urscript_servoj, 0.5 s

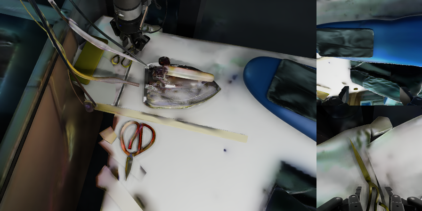R joints 67 -77 130 -143 -90 -15, 450 -351 14, 0 0 -100, 14 99 0, 43. L joints 73 -127 111 -102 -82 -15, 370 368 436, 48 0 -88, 0 100 0, 88. Camera 948 -15 862, -38 -17 -91, -47 88 3
servoj([1.1716, -1.3424, 2.2651, -2.4918, -1.5688, -0.2564]) # right
rq_move(130) # right
servoj([1.2750, -2.2083, 1.9417, -1.7813, -1.4326, -0.2635]) # left
rq_move(0) # left

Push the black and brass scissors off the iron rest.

servoj([1.1712, -1.3441, 2.2636, -2.4904, -1.5692, -0.2564]) # right
rq_move(249) # right
